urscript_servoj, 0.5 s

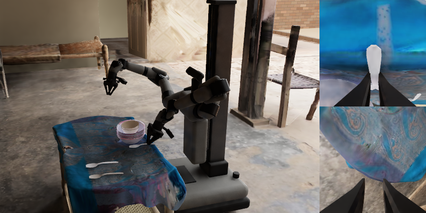R joints 20 106 61 -95 39 -43 -97, 474 -361 172, 27 27 -93, 66 64 38, 24. L joints -121 64 -115 -137 -39 -10 -45, 340 94 19, 48 -3 -88, 2 100 -2, 10. Torso joints 87. Base. Camera 784 1735 846, -28 -90 -34, -96 29 0
servoj([0.3563, 1.8441, 1.0683, -1.6621, 0.6842, -0.7458, -1.6906]) # right
rq_move(187) # right
servoj([-2.1166, 1.1138, -2.0099, -2.3887, -0.6859, -0.1796, -0.7870]) # left
rq_move(226) # left
set_torso([0.087])
set_base([0.000, 0.000, 0.0000])

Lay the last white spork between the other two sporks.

rq_move(185) # right
servoj([-2.1730, 1.2026, -1.9676, -2.2767, -0.6607, -0.3918, -0.7456]) # left
rq_move(255) # left
set_base([0.000, 0.000, 0.0001])
